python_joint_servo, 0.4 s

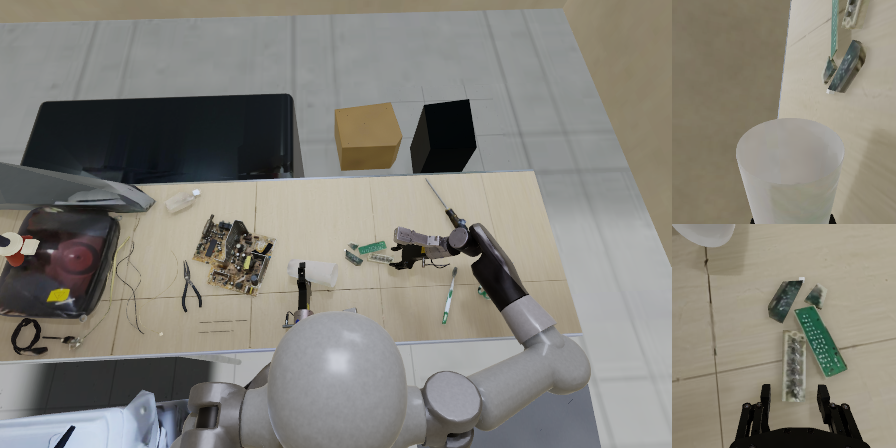R joints 56 66 -69 -90 34 17 58, 427 -205 59, 11 63 -77, 99 -16 0, 46. L joints 13 21 50 -118 76 57 -6, 375 84 70, 97 2 -24, -23 -16 -96, 62. Camera 67 -2 1179, 39 -1 -92, -1 -100 1
right.servo_j([0.980, 1.157, -1.197, -1.566, 0.600, 0.291, 1.021])
right.gripper.move(0.046)
left.servo_j([0.229, 0.363, 0.875, -2.062, 1.335, 0.986, -0.108])
left.gripper.move(0.062)

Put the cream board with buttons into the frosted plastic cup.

right.servo_j([0.967, 1.150, -1.201, -1.567, 0.601, 0.291, 1.008])
left.gripper.move(0.022)
